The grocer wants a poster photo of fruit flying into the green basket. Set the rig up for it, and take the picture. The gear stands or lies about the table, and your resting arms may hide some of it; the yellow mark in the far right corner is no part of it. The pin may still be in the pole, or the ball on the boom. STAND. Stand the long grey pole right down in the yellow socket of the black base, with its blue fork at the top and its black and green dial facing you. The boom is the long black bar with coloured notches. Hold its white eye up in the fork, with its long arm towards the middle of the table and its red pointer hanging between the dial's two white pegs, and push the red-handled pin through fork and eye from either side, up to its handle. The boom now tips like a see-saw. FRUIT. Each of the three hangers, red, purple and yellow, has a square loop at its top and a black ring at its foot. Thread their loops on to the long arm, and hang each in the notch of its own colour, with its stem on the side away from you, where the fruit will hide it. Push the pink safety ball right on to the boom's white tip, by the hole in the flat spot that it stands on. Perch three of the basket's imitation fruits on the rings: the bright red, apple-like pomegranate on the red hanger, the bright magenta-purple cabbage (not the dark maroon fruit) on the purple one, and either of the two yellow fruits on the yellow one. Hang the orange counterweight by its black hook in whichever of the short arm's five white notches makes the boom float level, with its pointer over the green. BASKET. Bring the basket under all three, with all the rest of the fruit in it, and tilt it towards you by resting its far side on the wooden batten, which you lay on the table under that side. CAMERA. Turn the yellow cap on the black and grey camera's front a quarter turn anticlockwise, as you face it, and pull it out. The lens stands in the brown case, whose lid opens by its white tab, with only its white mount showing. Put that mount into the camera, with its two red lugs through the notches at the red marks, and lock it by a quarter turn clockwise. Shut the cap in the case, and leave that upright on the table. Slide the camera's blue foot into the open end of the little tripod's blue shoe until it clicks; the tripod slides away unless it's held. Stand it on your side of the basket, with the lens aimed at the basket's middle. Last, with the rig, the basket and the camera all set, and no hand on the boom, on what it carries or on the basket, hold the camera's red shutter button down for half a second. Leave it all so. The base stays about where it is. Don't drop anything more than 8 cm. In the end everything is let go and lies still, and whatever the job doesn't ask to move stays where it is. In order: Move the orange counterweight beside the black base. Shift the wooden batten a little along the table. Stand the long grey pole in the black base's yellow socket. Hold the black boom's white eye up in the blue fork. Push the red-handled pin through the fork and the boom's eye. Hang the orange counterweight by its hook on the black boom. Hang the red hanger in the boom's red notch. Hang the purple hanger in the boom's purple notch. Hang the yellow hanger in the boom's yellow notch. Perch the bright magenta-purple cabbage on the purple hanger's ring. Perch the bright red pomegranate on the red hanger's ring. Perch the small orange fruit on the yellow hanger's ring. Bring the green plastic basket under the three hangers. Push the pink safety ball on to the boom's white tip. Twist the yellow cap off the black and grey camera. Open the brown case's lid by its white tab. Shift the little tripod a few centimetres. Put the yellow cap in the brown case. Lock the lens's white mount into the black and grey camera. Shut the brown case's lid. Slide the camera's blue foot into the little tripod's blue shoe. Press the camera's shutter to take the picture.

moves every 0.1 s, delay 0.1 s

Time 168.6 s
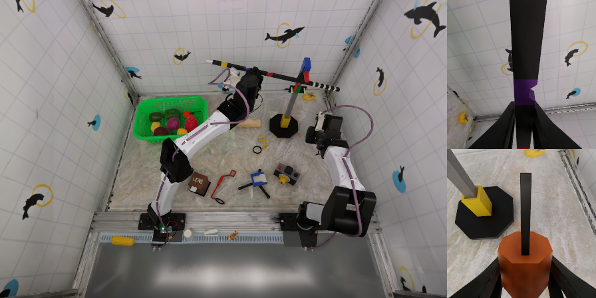C560 R597693385513567573598504479036 L528638418524503597519402498014

R508424528541497491500
R507429524536497492500
R507422523539497491500
R505427520534497492500
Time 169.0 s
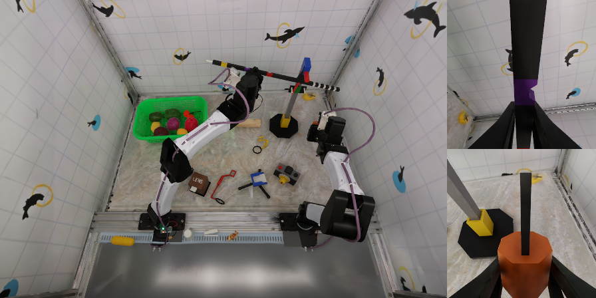C560 R599687388514552584598505481036 L528638418524503597519402498014

R506424519538497491500
R505429516534498492500
R505423516538498491500
R504426514534498491500
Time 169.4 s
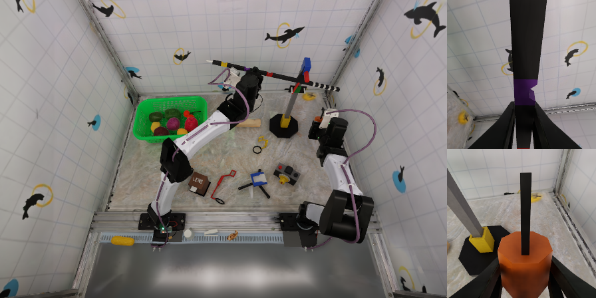C560 R600684390514542590598506482036 L528638418524503597519402498014

R505421515537498491500
R504427512532498492500
R504426512534499492500
R504430515532499493500
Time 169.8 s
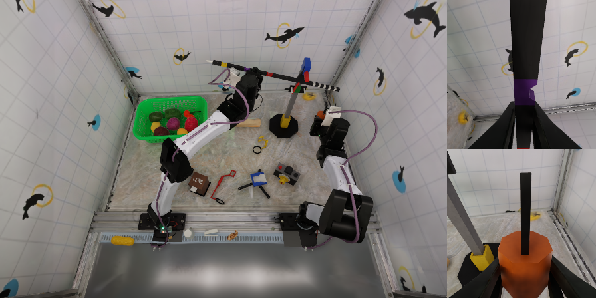C560 R601677393515529595598505483036 L528638418524503597519402498014

R504432517532499493500
R503439519528498494500
R502441517525499494500
R501441515524499494500
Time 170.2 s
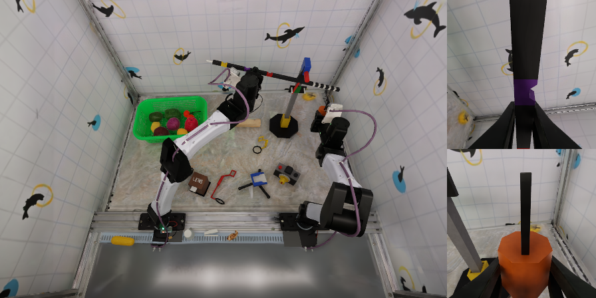C560 R602675397515520597598506483036 L528638418524503597519402498014

R501438511524499494500
R502435512524499494500
R502433513524499494500
R501434514524499494500
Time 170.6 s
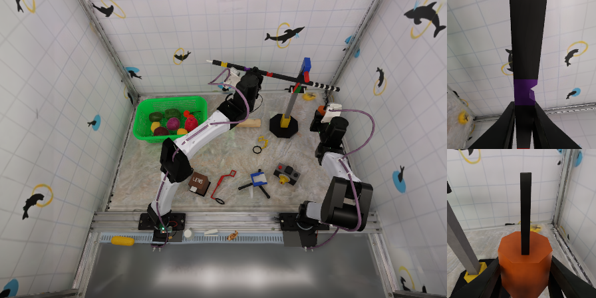C560 R602676399515520597598506484036 L528638418524503597519402498014

R501434514523499494500
R501435512523499494500
R501434510523499494500
R501435509523499494500
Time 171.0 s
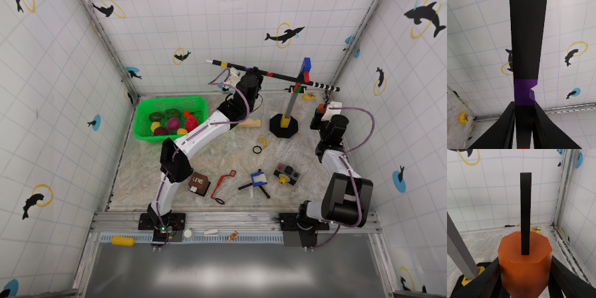C560 R602676401515519597598506484036 L528638418524503597519402498014

R501436508523499494500
R500437508523499494500
R500436507523499494500
R500436507523499494500
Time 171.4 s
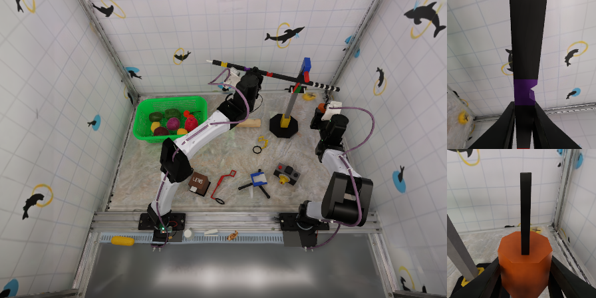C560 R603675401515518597598506484036 L528638418524503597519402498014

R500440506522499494500
R499450503519499495500
R499464501514500496500
R499474500511500497500
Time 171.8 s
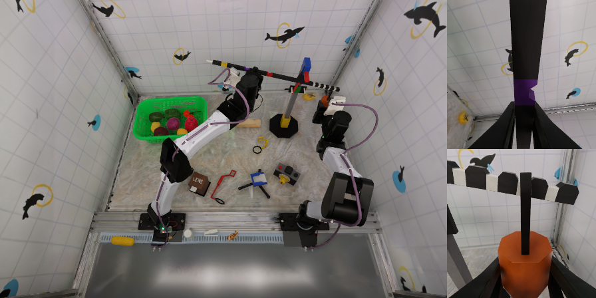C560 R603666403515507599599505485036 L528638418524503597519402498014

R499480499508500498500
R499483499507500498500
R499488499505500499500
R499492499503500499500
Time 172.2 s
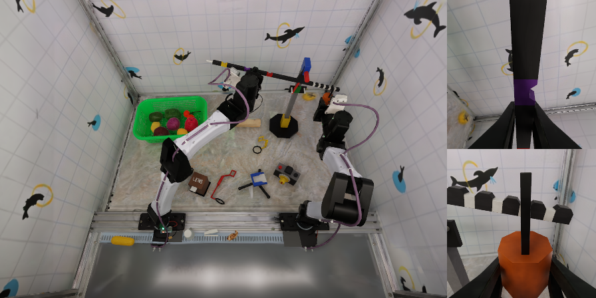C560 R603661403515500599599504485036 L528638418524503597519402498014

R499496499
hold
hold
hold
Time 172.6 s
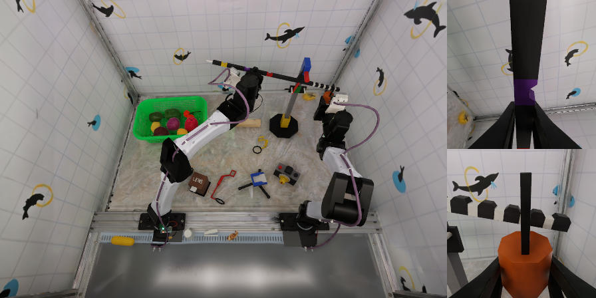C560 R603660403515499599599504485036 L528638418524503597519402498014

R501499502
R501498504
R501499506
R501502508
R501507509
R502510511497500501500
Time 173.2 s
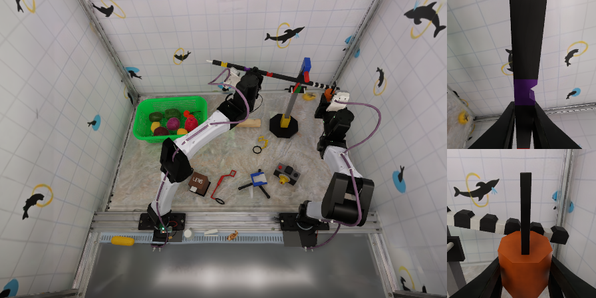C560 R603657404515496599599503485036 L528638418524503597519402498014

R502512512496500501500
R502512512496500501500
R502513512496500501500
R502514512496500501500
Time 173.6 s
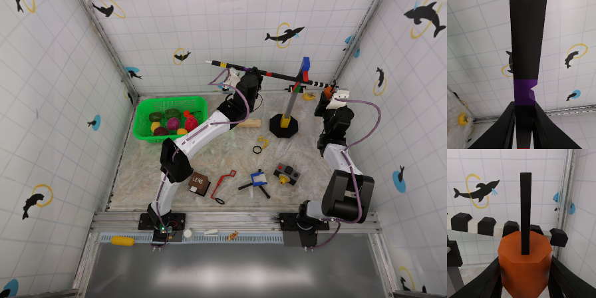C560 R603656406515496599599503486036 L528638418522503598518402498014

R503517512496500501500 L502499499
R503519511496501501500 L503499499
R503519510496501501500 L503499499
R502520510495501501500 L502499499
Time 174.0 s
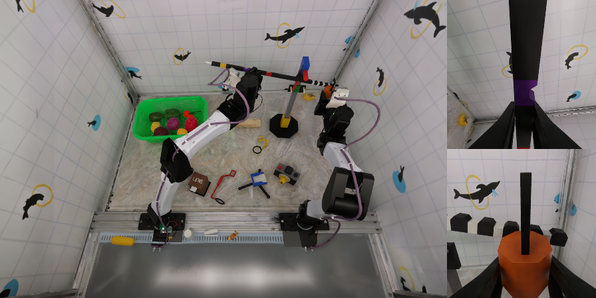C560 R603656407514495599599503486036 L528639418521503598518402499014

R502519509495501501500 L502499499
R502519508495501501500 L502499499
R502519508495501501500 L502499499
R502519508495501501500 L502499499
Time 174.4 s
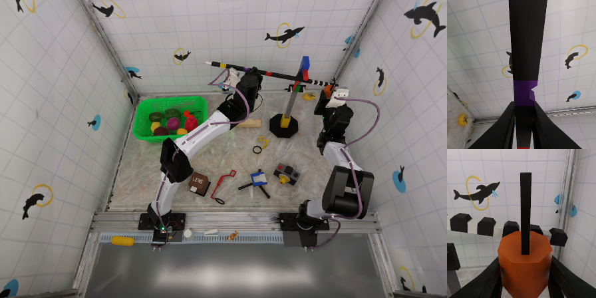C560 R603656407514494599599503486036 L528639418521503598518402499014

R502519507495501501500 L502500499
R502518506494501501500 L502500499
R502518504494501501500
R501514502495501501500
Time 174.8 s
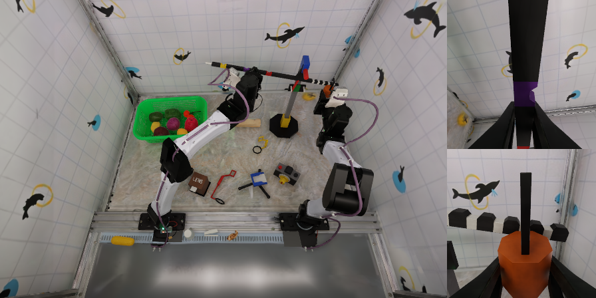C560 R603658409514495599599503486036 L528638418522502597518402498014

R501511501496500501500
R501508500497500501500
R501501498 L495501501500497500490
R501494497 L494500501500496500490
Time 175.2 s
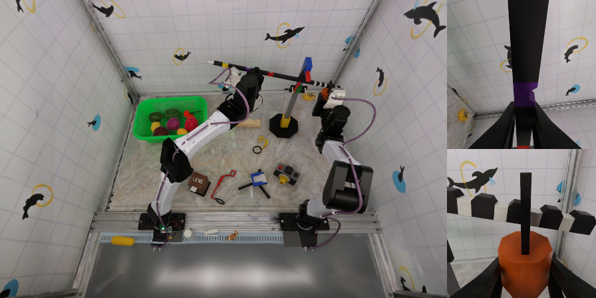C560 R603663410514501599599504486036 L530638418526502596519402497014

R501491497 L494501501500496500490
R501491497 L495500501500497500490
R501492497 L495501501500497500490
R501492497 L495501501500497500490
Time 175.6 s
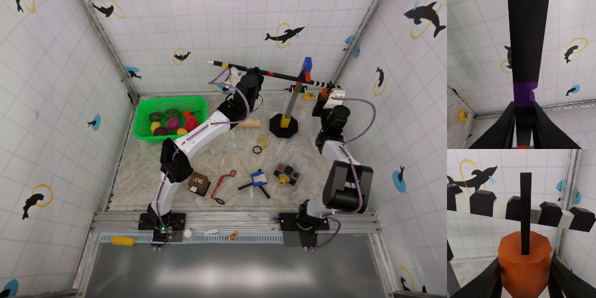C560 R603663410514501599599504486036 L529638418526502597519402497014

R500492497 L496500501
R500492497 L497500500
R499492498 L497500500
R499492498 L497500500
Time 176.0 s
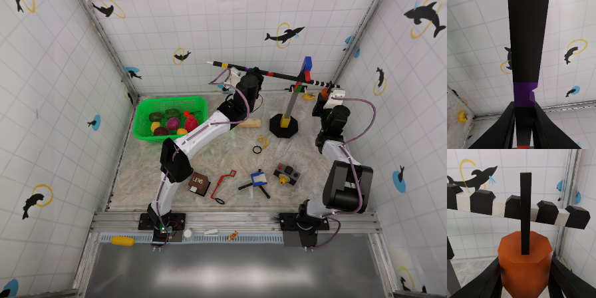C560 R603663410514501599599504486036 L529639418525502597519402497014

R499493498 L497500500
R499495498 L497500500
R499498499 L497500501
L498500501
